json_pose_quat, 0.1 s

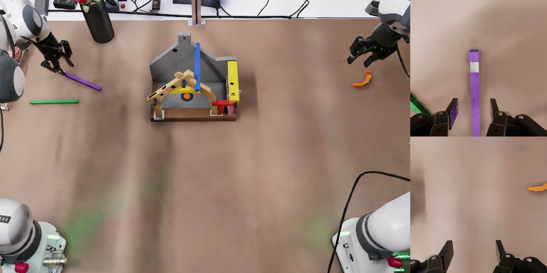R 533 -533 261, 0 25 -97, 2 -97 -25, 61. L 669 531 57, -12 -23 -97, 89 -45 0, 47. Camera -188 0 1147, 45 -2 -89, -1 -100 1
{"right": {"position": [0.533, -0.533, 0.261], "rotation": [0.125, -0.992, -0.011, 0.000], "gripper": 0.061}, "left": {"position": [0.669, 0.531, 0.057], "rotation": [0.068, 0.846, 0.518, -0.110], "gripper": 0.047}}

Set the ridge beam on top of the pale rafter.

{"right": {"gripper": 0.060}, "left": {"position": [0.667, 0.527, 0.034], "rotation": [0.069, 0.846, 0.518, -0.111]}}
